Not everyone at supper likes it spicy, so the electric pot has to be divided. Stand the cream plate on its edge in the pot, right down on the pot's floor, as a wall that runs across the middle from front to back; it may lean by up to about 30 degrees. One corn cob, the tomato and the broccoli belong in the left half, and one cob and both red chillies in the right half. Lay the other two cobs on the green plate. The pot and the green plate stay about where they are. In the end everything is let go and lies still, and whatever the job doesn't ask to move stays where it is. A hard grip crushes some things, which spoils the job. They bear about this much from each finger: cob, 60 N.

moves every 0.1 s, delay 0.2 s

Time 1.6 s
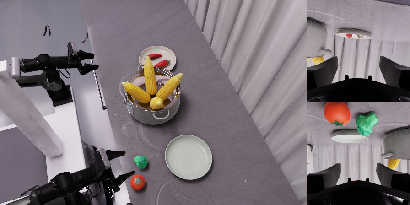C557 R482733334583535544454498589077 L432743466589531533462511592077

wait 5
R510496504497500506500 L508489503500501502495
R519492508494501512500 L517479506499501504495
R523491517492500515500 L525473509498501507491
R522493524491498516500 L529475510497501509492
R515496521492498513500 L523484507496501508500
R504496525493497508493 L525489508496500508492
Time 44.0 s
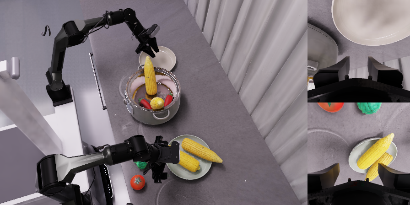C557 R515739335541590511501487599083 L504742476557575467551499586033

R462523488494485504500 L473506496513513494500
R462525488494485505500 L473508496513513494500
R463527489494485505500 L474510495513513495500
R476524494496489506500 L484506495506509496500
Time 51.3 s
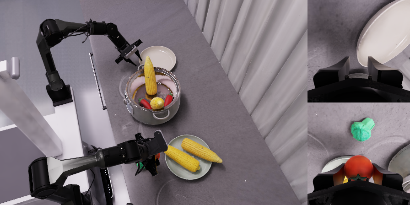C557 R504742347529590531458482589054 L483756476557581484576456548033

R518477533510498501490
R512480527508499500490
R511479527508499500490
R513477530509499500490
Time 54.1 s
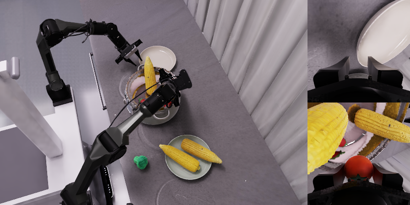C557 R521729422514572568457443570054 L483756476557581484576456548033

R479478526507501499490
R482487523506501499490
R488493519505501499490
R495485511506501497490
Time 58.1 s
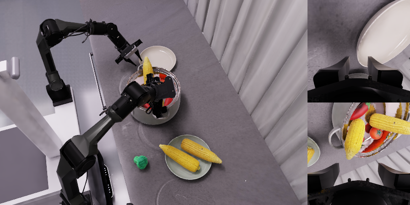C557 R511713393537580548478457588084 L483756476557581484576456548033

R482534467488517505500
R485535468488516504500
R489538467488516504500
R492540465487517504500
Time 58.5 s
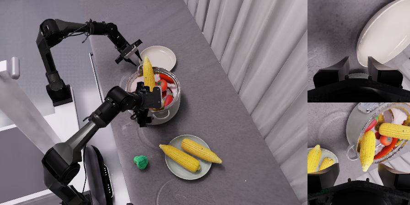C557 R500717383538584537495462592084 L483756476557581484576456548033

R495540465487517504500
R497542464487517504500
R498544463486516504500
R498544463486516504500
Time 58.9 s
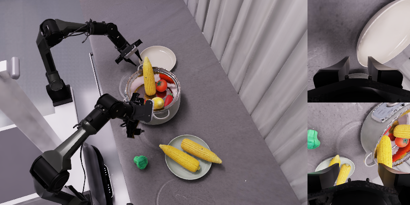C557 R493723372539588527512466593084 L483756476557581484576456548033

R500545462485516504500
R501544463484515504500
R502543464484514504500
R505536471485511503500
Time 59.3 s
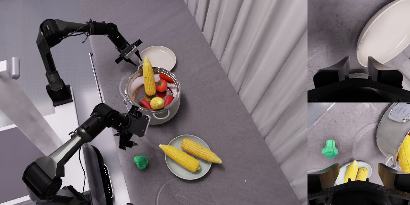C557 R488733361538591515531473591084 L483756476557581484576456548033

R507533474485509503500
R509532475485508503500
R509532475485507503500
R509530476485506502500
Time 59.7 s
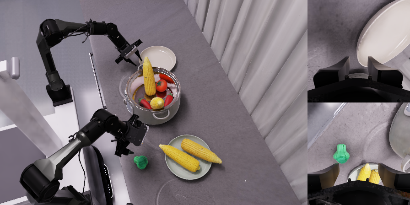C557 R487739356535593509540477589084 L483756476557581484576456548033

R509528478485505502500
R509526479486505502500
R508525479486505502500
R508525479485504502500
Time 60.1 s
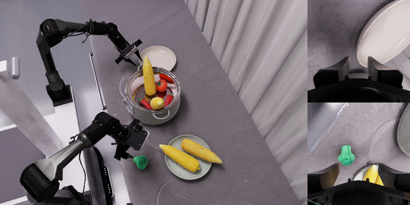C557 R487742354535594506544479587084 L483756476557581484576456548033

R508525478485504503500
R508524479485503502500
R508522481486503502500
R508520483486502502500
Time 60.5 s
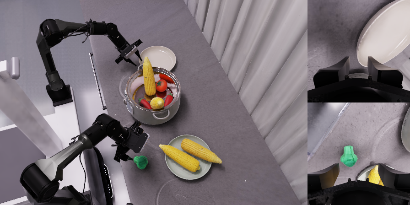C557 R487744352534594504547480586084 L483756476557581484576456548033

R508519483486502502500
R508519483486502502500
R508519483486502502500
R506517485487501502500
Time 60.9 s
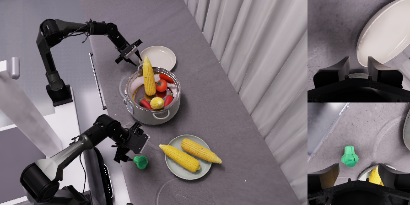C557 R487745352534594503547480586084 L483756476557581484576456548033

R504513488490501502500
R502507492494500501500
R501503496497500501500
R500501498
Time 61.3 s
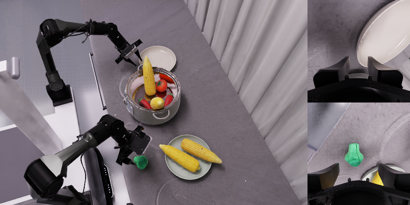C557 R489749349533594494548489587084 L483756476557581484576456548033

hold
hold
hold
hold
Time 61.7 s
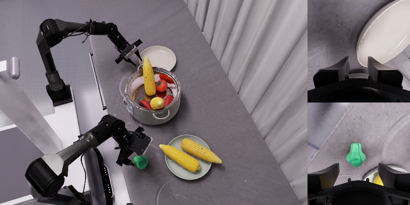C557 R489750348532594492549491587084 L483756476557581484576456548033

R503513497499501500500 L506510498501501500500
R507527493498502501500 L512521497
R510534493 L516525496
R511533496 L518526495
R509524500 L515519496
R507517501 L512514497
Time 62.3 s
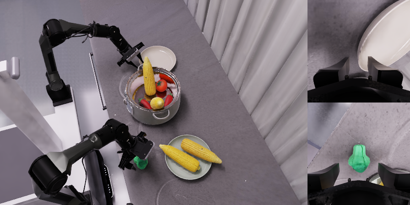C557 R491759345530595488550495586084 L486763475556581484576457548033

R504509501 L508507498
R502504501 L506503499
R501501501502501499460 L504501499501500500468
R500501501502501499460 L504501499501501500468
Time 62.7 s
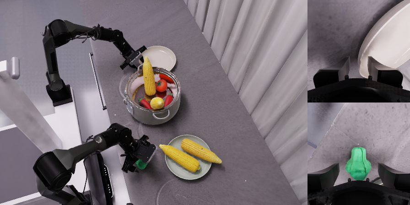C557 R492763345531594489550494587084 L488766475556581484576457548033

R500501501501501499460 L504501499501500500483
R500500501501500499460 L503500499
R499500501501500500460 L503499500
R499500501501499500460 L502500500
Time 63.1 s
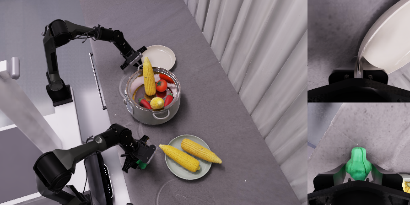C557 R493763345531594489551493586053 L488766475556581483576457548004

R499493501 L502493501
R499487500 L501487501
R499474503 L501477503500499499497
R499462506501498500490 L502467504499498499497
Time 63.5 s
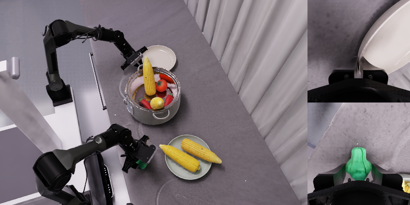C557 R493763345532594490550493586053 L489766474556581484576457548004

R498456513503495499490 L505460507496495497497
R497455520505491499490 L508457511494492496497
R497469517504493499490 L505466510496493496497
R497482510503495499490 L501477508498495497497
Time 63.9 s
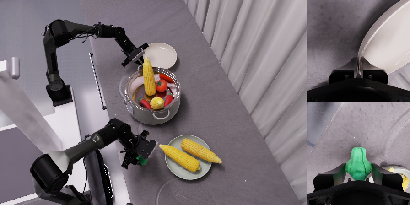C557 R493753347532594492548491587053 L491760475555581483575460552004

R497491504 L499486505500498497497
R498493503 L499488505501499497497
R498494503 L499487505501499497497
R498494503 L499487504501499497497
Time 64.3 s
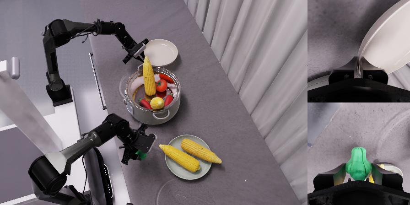C557 R493748350533594495544489589053 L492756476557581483573461557004

R499495503 L500489503
R500496503 L500492502
R500498502 L500496501
L501498500
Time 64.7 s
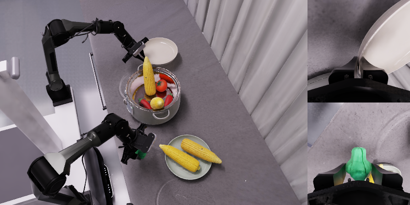C557 R492747350533594496544489589053 L492754477558580484572459557004

hold
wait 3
R499489514503495500490
R498479528506489499490
R497470541509483498490
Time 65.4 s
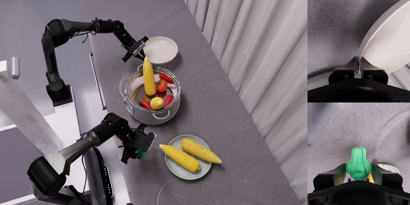C557 R492747351533594497543488590053 L492753477559579484571459557004

R495467547510480498490
R494467551510479498490
R495468552510478498490
R495471554510478498490
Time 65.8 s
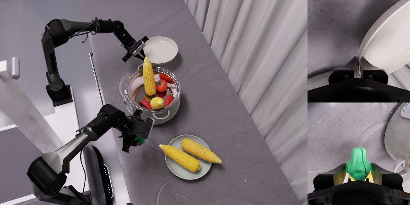C557 R491734366535592515523476594053 L492753477559579484571459557004

R495471555511478498490
R495476553511480499490
R496481551510481499490
R497485545509484499490
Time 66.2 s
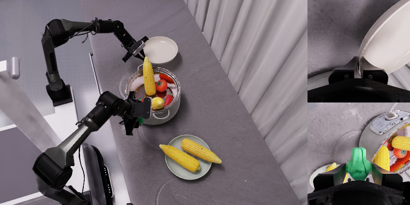C557 R489725382531590532500466594053 L492753477559579484571459557004

R497489546509484499490
R497491548509484500490
R497492549510484500490
R496494550510485500490
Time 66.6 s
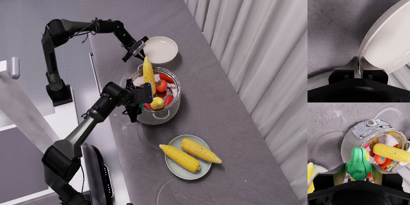C557 R489722394525588541485462591053 L492753477559579484571459557004

R496495551510485500490
R496495552511484500490
R496500551511484500490
R495504549510485501490
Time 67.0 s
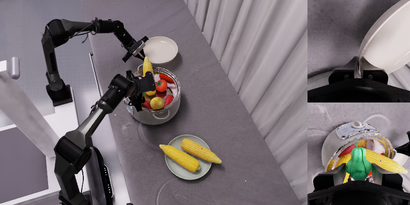C557 R489725408516586547470459586053 L492753477559579484571459557004

R495504546509487501490
R495509536508490502490
R494514526507493502490
R494514518508497502490
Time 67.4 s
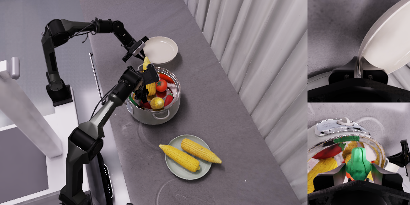C557 R489734422506586550456457579053 L492753477559579484571459557004

R495513515509499501490
R496507513509500501490
R495501512509501500490
R495491511509501501490
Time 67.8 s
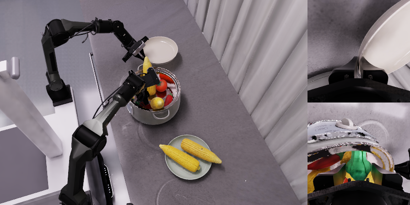C557 R488745424503587550454457578053 L492753477559579484571459557004

R495485510508501501490
R494481509508501501514
R494481509508501501514
R495481509508501501511
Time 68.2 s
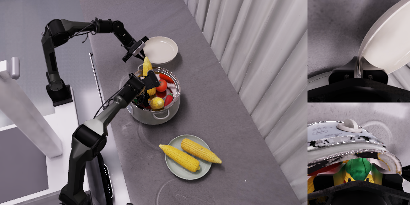C557 R488748425503587550454457578054 L492753477559579484571459557004

R496481508508501501500
R497482506507501501500
R498485504506501500500
R498488503504500500500
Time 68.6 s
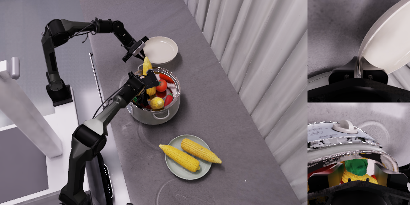C557 R487747426502585552455454577066 L492753477559579484571459557004

R498493502
R499488500
R499480499
R499463494501500500500
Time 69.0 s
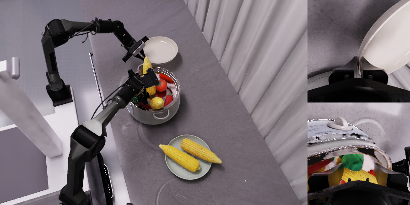C557 R487744427503583556455451575066 L492753477559579484571459557004

R500452489501501499500
R498460475500502499509
R498472463498502499509
R499485456497502499505
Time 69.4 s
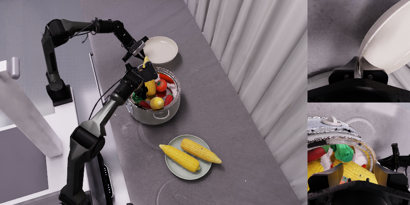C557 R485731426502581558454449572068 L492753477559579484571459557004

R498498454496501500508
R496505454495501501508
R495509455495500501500
R499509470496500501500
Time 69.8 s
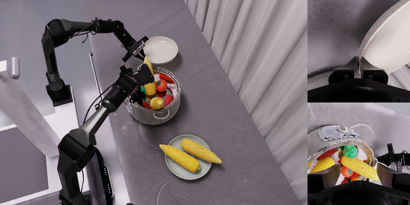C557 R482722411503581558454450573082 L492753477559579484571459557004

R499513471497500501500
R497517467496500502500
R495520460495501502500
R499516472496501502500
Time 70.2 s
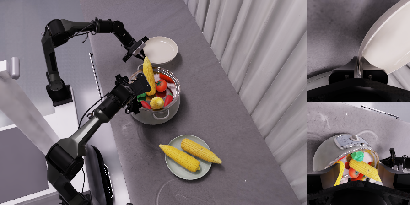C557 R479722401503582557453451573082 L492753477559579484571459557004

R499518473496501502500
R498520470496500502500
R497523467496500503500
R499521473496500503500
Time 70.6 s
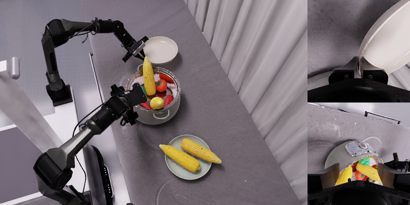C557 R476723389503583556452452573082 L492753477559579484571459557004

R500520478496501503500
R500520482496501504500
R500521484495501504500
R501520487495501505500
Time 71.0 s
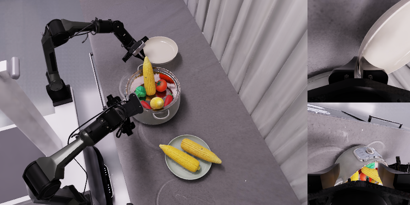C557 R474725380504583556451452573082 L492753477559579484571459557004

R502520490495500505500
R502520491495500505500
R501520491495500506500
R501520491495500506500
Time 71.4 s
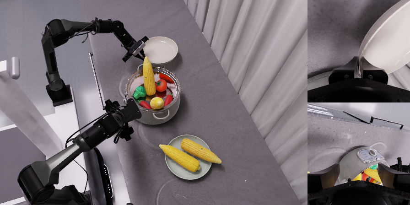C557 R473725376505583556451453573082 L492753477559579484571459557004

R501520491495500506500
R501519493495500506500
R501519496495501506500
R502518498495501507500
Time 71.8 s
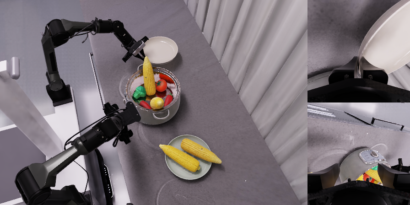C557 R472726374505583556450453573082 L492753477559579484571459557004

R503518499495501507500
R503518500495501507500
R503518500495501507500
R503516500496501506500
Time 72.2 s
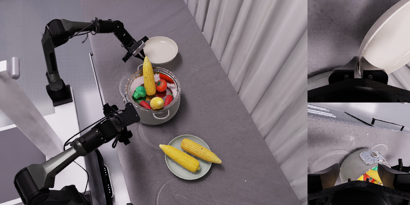C557 R472726373505583556450453573082 L492753477559579484571459557004

R502512500497501505500
R501507500498500503500
R500503500
hold
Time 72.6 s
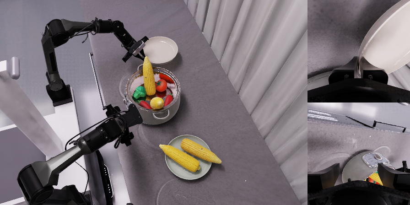C557 R473730373501585553453454575082 L492753477559579484571459557004

hold
hold
L504489499494497499497
L508478497489494498497
L512467491482492498497
